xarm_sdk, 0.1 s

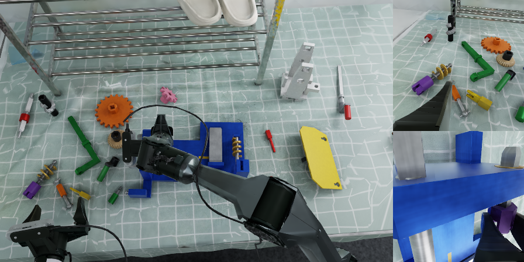R 359 74 87, 55 -4 -83, 83 -5 56, 26. L 175 314 135, 93 10 -35, 12 -99 4, 95. Camera -8 -1 899, 43 -1 -90, -5 -100 -1
right.set_servo_cartesian([359.3, 74.5, 86.9, 146.3, 0.1, 86.3])
right.set_gripper_position(229)
left.set_servo_cartesian([175.3, 313.9, 134.6, 173.6, -69.2, 12.9])
left.set_gripper_position(850)

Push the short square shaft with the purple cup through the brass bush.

right.set_servo_cartesian([355.2, 83.4, 87.1, 147.4, 0.3, 86.3])
right.set_gripper_position(0)
left.set_servo_cartesian([175.4, 313.9, 134.6, 173.5, -69.2, 12.9])
